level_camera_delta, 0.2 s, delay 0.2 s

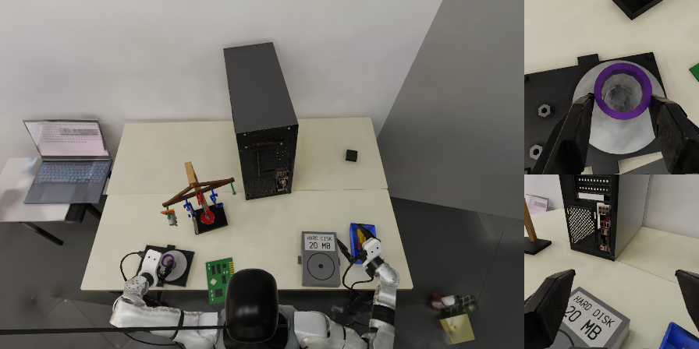R 256 962 365, -53 8 85, 85 -4 53, 81. L -362 1063 306, 22 72 66, 95 1 -32, 43. Camera 1147, -2 85 53, 100 3 0

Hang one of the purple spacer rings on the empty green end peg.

R500500500500500500501 L503465501529510492457
